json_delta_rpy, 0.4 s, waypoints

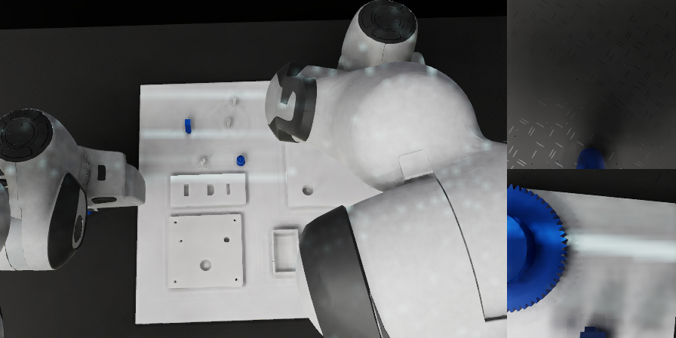R 558 -204 31, -1 0 -100, 8 -100 0, 30. L 437 217 36, 0 0 -100, 0 -100 0, 15. Camera 147 -23 1006, 32 -2 -95, -6 -100 0

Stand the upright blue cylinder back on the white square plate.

{"right": {"position": {"x": -1.7, "y": -0.7, "z": 12.5}, "rotation": {"roll": 0.0, "pitch": 0.0, "yaw": -0.1}, "grip": 0.38}, "left": {"position": {"x": -0.1, "y": -5.5, "z": 13.6}, "grip": 0.11}}
